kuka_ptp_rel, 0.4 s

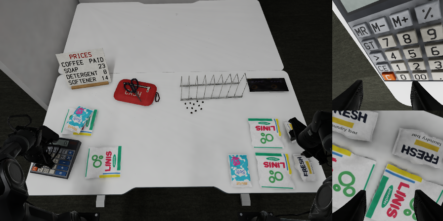R joints -26 89 -57 -11 54 51, 258 -470 143, 7 -21 -98, -94 -33 0, 51. L joints 26 100 -48 33 41 30, 233 509 72, -6 39 -92, -50 -81 -31, 52. Camera 14 -7 861, 48 2 -88, 0 -100 -2

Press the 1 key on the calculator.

R: GRIP(52.0)
L: PTP_REL {A1 1.62, A2 1.55, A3 -1.48, A4 0.96, A5 -0.24, A6 -0.10}
